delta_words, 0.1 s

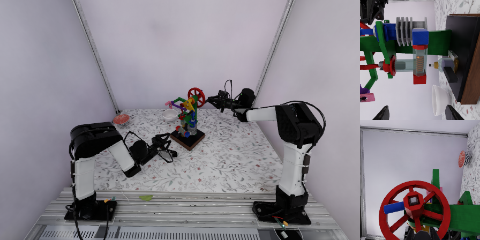R 161 381 643, -96 -9 27, -8 99 7, 15. L -73 538 494, 67 1 74, -1 100 0, 57. Camera 666, -1 64 77, 100 2 0

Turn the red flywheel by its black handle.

R left 4 up 32 away 1 tipaway 0 close 15 L right 0 open 1
